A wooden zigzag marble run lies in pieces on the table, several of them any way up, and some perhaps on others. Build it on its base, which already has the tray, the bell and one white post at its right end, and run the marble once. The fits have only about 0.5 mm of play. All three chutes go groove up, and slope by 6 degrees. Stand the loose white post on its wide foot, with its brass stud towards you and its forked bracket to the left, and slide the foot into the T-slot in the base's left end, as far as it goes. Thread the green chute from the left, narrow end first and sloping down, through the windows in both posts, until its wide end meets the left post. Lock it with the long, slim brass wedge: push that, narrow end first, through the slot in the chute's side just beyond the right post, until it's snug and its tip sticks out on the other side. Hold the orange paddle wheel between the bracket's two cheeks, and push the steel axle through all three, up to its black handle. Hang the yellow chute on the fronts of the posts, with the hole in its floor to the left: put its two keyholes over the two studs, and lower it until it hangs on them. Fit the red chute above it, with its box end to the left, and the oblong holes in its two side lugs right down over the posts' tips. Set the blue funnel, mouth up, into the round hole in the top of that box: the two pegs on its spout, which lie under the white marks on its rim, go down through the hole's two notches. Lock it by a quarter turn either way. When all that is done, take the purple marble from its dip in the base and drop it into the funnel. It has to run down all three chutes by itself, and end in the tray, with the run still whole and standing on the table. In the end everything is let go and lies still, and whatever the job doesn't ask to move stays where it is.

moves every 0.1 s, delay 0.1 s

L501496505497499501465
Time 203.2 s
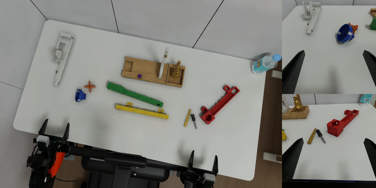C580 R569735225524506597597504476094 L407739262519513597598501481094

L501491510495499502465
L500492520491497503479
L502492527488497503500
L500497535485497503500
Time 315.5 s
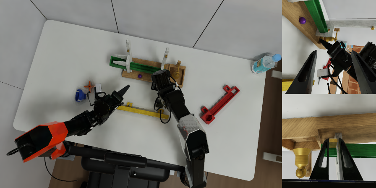C580 R527750311501586551403490520012 L487724296563531571529406515055

hold
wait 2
R499499501500500501521
R499499501500500501521
R500500500500500500516
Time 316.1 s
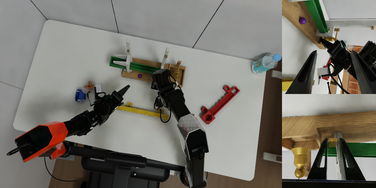C580 R527749311501586552403489520023 L487724296563531571529406515055

hold
hold
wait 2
R500495496
R499489492
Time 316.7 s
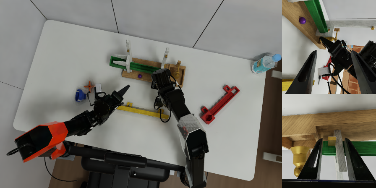C580 R527749312501585552403489520032 L487724296563531571529406515055

R499483489
R499477489
R498483493
R498491498
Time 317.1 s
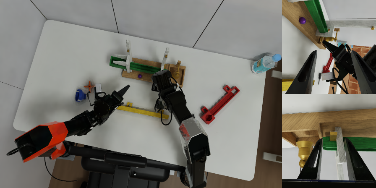C580 R527744308501586551403489520032 L487724296563531571529406515055

R499497499
hold
hold
hold
R501500497500504501500 L494504499501500504467
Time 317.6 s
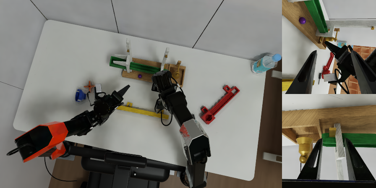C580 R527743308501586552403489519032 L487724296563531571529406515055

R503501495500508502500 L489507497502500509467
R506500493499512503500 L482508497503499513480
R508499492499515503500 L477509496504499515500
R509499491499516503500 L474510495504499516500
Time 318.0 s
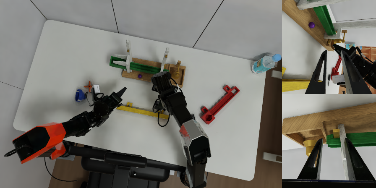C580 R530744306507586550408486537032 L481728295556538573545411511023

R508499491500517504500 L473510495504499517500
R509498490500518504500 L473510495504499518500
R509499490499517504500 L473510495504499518500
R509500490499517503500 L473511494503499518500
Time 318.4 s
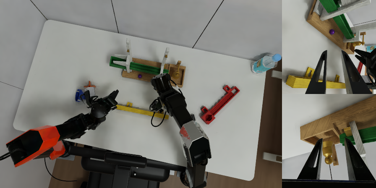C580 R533744302513587547420481557032 L472733294545546576564424508023

R509500490500517503500 L473511494503499518500
R509501491500517504500 L473511494504499518500
R510501490499518504500 L474511494504499518500
R511501490498518503500 L474513494503500518500
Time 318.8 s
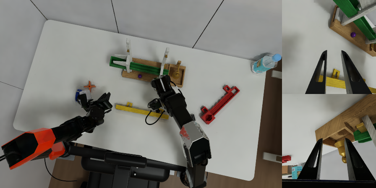C580 R537744298520588542439478576032 L461738293530552580582443506023

R511501491499518503500 L474513494503500518500
R511502492499518503500 L473513495503499519500
R511503491498518503500 L474513495503499519500
R511503491499518503500 L475513495503500519500
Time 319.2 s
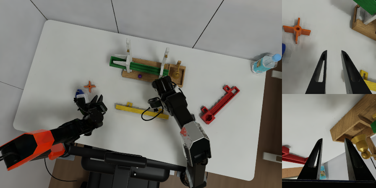C580 R541744293526590533466476591032 L450743291513553584595469505023

R511502491499518503500 L475514494503500519500
R511502491498518503500 L477513495503499516500
R511502492499518504500 L480512495502500514500
R510503491499518504500 L484510496501500512500
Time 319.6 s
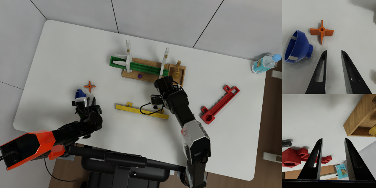C580 R545745290530592525493476597032 L440748289500551586600492504023

R511502490498518504500 L487508497501500510500
R511502491498518504500 L494505498500500506500
R511502491499518503500 L498503499
R510503491499518503500
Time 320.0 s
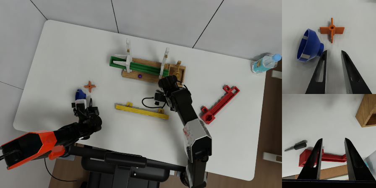C580 R549745286531594516520477595032 L437749289496550587600500505023

R510503490498518504500
R511502491498518504500
R511502491499519504500
R510502491499519504500
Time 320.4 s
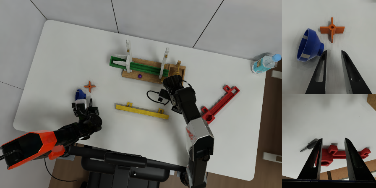C580 R552746282529595508543480588032 L437749289496550586600501505023

R511501490499518504500
R511501489499518503500
R511501489499519504500
R510500489498518504500
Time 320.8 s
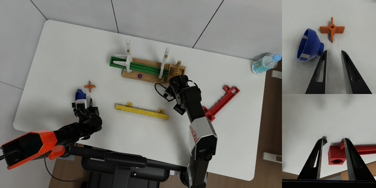C580 R556747278524597499569484571032 L437749289496550586600501505023

R511500489499519504500
R510500490499519504500
R511500489499519504500
R510500490499517503500
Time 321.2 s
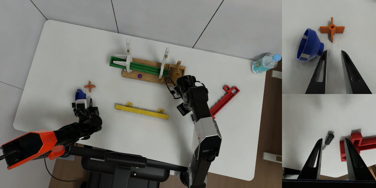C580 R559747274517598492586489550032 L437749289496550586600501505023

R509499491499514503500
R506499493500511503500
R506500494500511502500
R506500494499511502500
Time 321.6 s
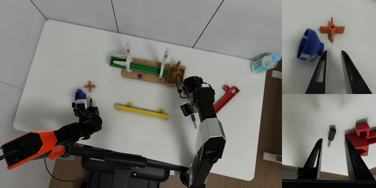C580 R562747271513598488593492536032 L437749289496550586600501505023

R505500495499509502500
R504500496500508502500
R504499495500507502500
R503499497500504501500
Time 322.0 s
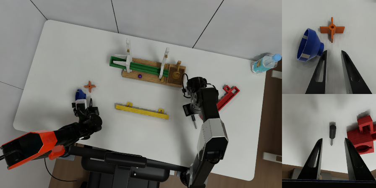C580 R563747269509599486597495524032 L437749289496550586600501505023

R502499498
hold
hold
hold
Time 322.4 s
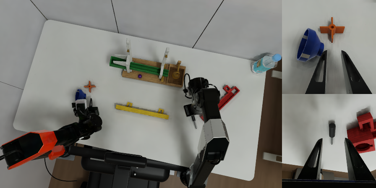C580 R564747269508599486597495522032 L437749289496550586600501505023

hold
R501508499501501499500 L499503505
R501517498501500498500 L499506510
R501523496 L497510513
R502523495500500498500 L496511513
R502517496 L496509510
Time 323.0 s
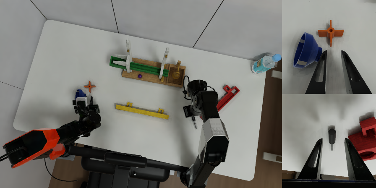C580 R564755268510599487598493521032 L438751293497550587600500504023

R501513497 L496509511
R501511498 L497508511
R501510498 L497508510
R501508499 L497507508
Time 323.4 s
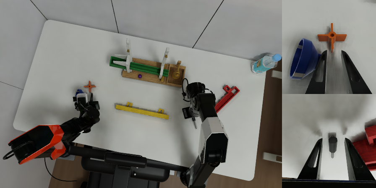C580 R564760267510599487598493521032 L437754297496550587600500504023

R501504500 L498507507
L498506507
L498506507
L498506506
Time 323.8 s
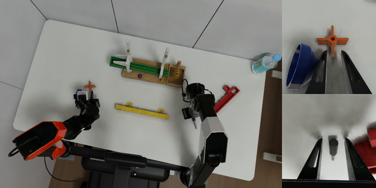C580 R564760267510599487598493521032 L437755299496550587600500504023

L498505504
L499503501
hold
hold
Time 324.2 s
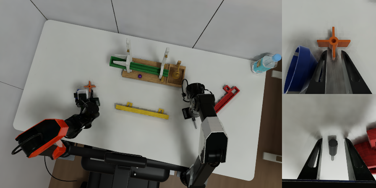C580 R565761267511599487598492521032 L437756300496550586600501505023

hold
R500500500500499500468 L500500500501500499477
R500500500500499500468 L500500500501500500477
R500500500500500500482 L499501500500500500491
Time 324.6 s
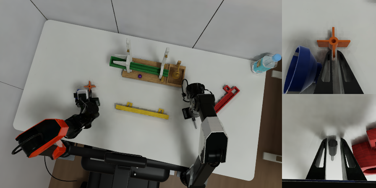C580 R565761267511599487597492521014 L437756300496550587600500505003

R500500500500500500487
R500500500500500500487
R500500500500500500487
hold
hold
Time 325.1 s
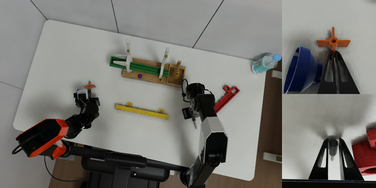C580 R565761267511599487597492521014 L437756300496549587600500505003

hold
hold
R500487499 L501491500
R500475499 L501481500
R495466504504496500490 L501467501501502500498
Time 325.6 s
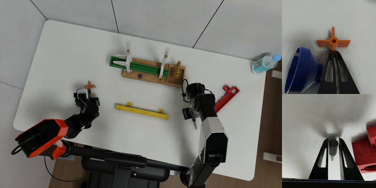C580 R565758266511598486597492521014 L436756300495551586600502505003

R490464507508492500490 L503453504502504499498
R483474508512488500490 L506453509503509500498
R480485509514485501490 L508458514504514501498
R478492508513484501490 L506469516504515503498
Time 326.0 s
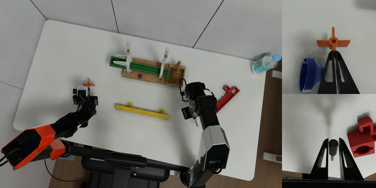C580 R560747270511599502593489534014 L439743302505552585599509489003

R478494506513485500490 L504475517504514505498
R477494506513486500490 L503478518504514505498
R476493506513486501490 L503479519504515505498
R476494506514485501490 L501481519505514505498
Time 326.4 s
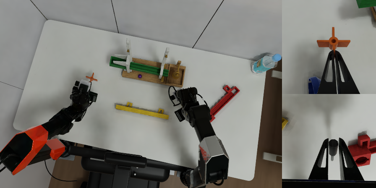C580 R552745273509597522585481549014 L442737308521552583591520464003

R476494505514485501490 L499482520504514505498
R475494505513485501490 L499484521504514506498
R474494506513486501490 L499484522504514505498
R473494506513486501490 L499488521503515506498
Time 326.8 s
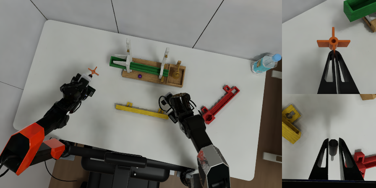C580 R543743276503592539576473559014 L444731314535549579580528447003

R473494506514485501490 L498488522503514506498
R473494507514485501490 L498489522503514506498
R473495506513486500490 L498489521503515506498
R473495507513486500490 L498491521503515506498
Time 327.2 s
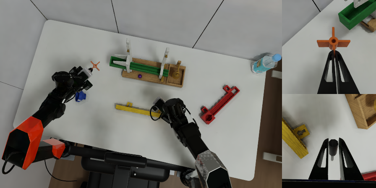C580 R533741280492583556563460567014 L446727320550550571561538430003

R472495507513485501490 L497491521503514506498
R471495507512485501490 L497492520502514506498
R471495506512485501490 L498493520502515505498
R470495506513485501490 L498494519502516505498
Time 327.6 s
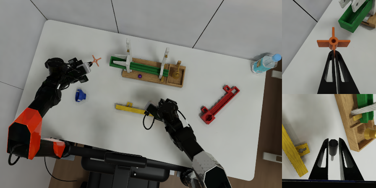C580 R521738284478569569547446570014 L446723326563552557535547419003

R471497506512485500490 L498496517502516505498
R470499507511485500490 L499498516502515505498
R470498508512486500490 L499499514502515505498
R470498507512486500490 L500500512503516505498
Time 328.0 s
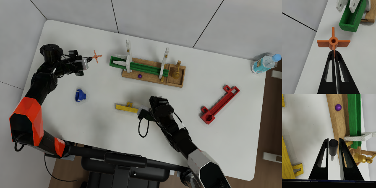C580 R512736288465557574535434567014 L446721330571555545513552416003

R469498506512485500490 L500501512504516504498
R470499507512485500490 L500502511504516504498
R471499508512485501490 L500503510504516504498
R471499508512486501490 L501504509505515503498
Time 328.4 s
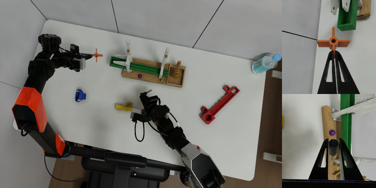C580 R500734291449543575521422559014 L447720332577557530488559420003

R471498508512486500490 L502505509506515503498
R471498508512486500490 L512508505505512502498
R472497509513486501490 L522511504504509502498
R472497509513486501490 L528510498502506501498
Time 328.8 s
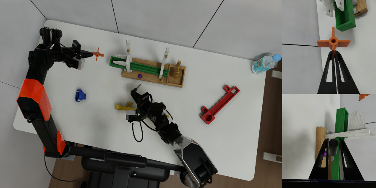C580 R488732295433527569510411545014 L450722334579558519470564429003

R474498509513487501490 L528507495
R475498508513487501490 L517502494
R476497507513487501490 L508496495
R477497507513487501490 L503494498
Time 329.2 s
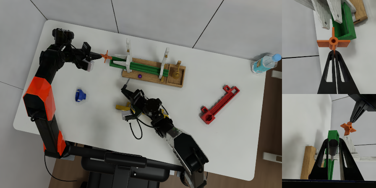C580 R479731297421516559504405531014 L457725333580558517468564430003

R478497507514487501490 L501495499
R480498507514488501490 L501496500
R482499508513488501490 L501496500
R487499512511490500490 L500497500
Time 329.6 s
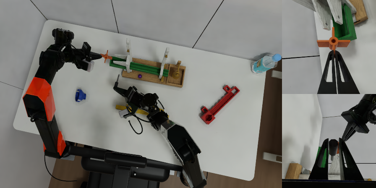C580 R469729299410504543501400510014 L457724333580558517468564430003

R492499516508493500490 L500498500
R495499515506495501490 L501499500
R498501512503497500490
R500502509
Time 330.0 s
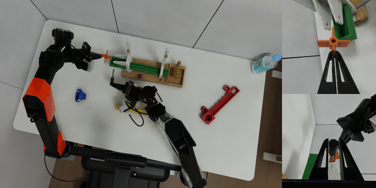C580 R467728304407499537501400501014 L457724333580558517468565430003

R501500508
R501499508
R501501508
R501501508
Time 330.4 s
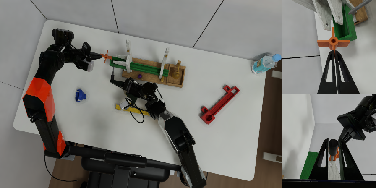C580 R468728307407499537501400500014 L457724333580558517468565430003

R500501505
R500501502
hold
hold
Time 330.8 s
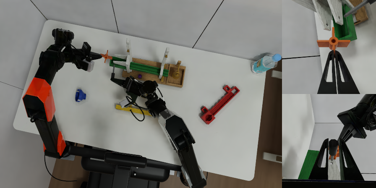C580 R468728309407500536501400501014 L457724333580558517468565430003

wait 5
L503500499
L506501498
L507500498
L507501497
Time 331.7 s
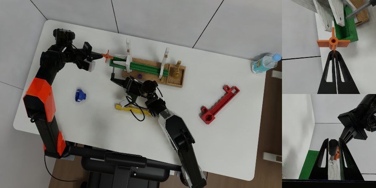C580 R468729309407500536501400501014 L458724333580558518469565431003

L507501498
L506501497
L504500498
hold
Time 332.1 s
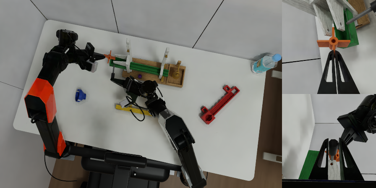C580 R468729309407500536501400501014 L461724332580558518469565431003

hold
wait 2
L500500499505501500498
L500500498509502499498
L500500496512504498498
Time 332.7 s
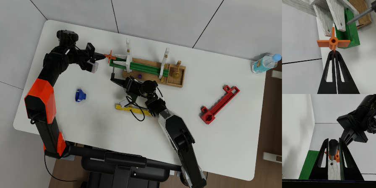C580 R468729309407500536501400501014 L461725333580557520468568433003

L500498496515505497498
L500499497516504496498
L499499497516504496498
L499499497516504497498
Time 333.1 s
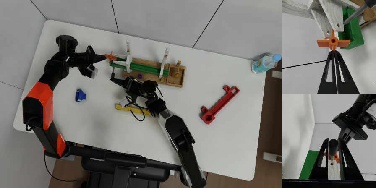C580 R468729309407500536501400501014 L462725332584547526468582453003

L499499498516504497498
L499499498516504497498
L499500498516504497498
L499501499516504497498
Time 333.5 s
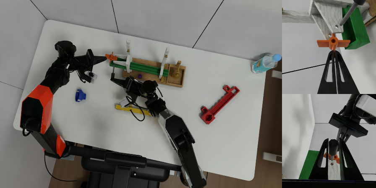C580 R468729309407500536501400501014 L462725331587538530470591472003

L499502499516504497498
L499504499515504497498
L499505500515504498498
L503507499511503499498
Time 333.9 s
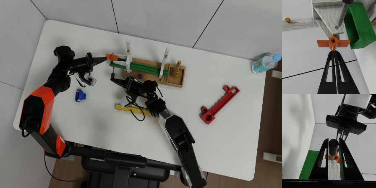C580 R468729309407500536501400501014 L463725331591525532474597499003

L506508499505502499498
L508508498503502500498
L508508498
L508507499
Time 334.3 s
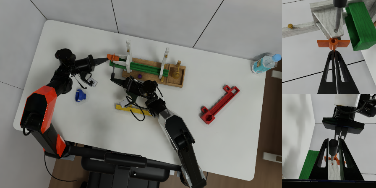C580 R468729309407500536501400501014 L464726331592522532475597506003

L508506499
L508506498
L506505499
L503504499
